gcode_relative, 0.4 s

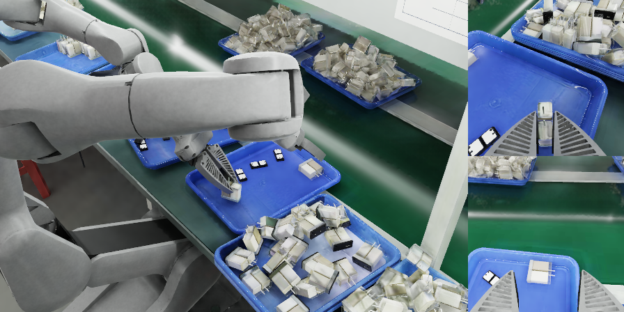R 636 -167 126, 66 4 -75, 5 -100 -1, 83. L 463 -91 55, 27 -59 -76, -91 -42 0, 19. Camera -121 -813 910, 49 59 -64, 77 -64 -1

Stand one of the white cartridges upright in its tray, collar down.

T1 G91 G1 X26.4 Y10.7 Z-27.1 A-1.2 B9.5 C-5.4 S83.7
T2 G91 G1 X0.6 Y0.4 Z-7.1 A0.0 B0.0 C0.0 S14.0
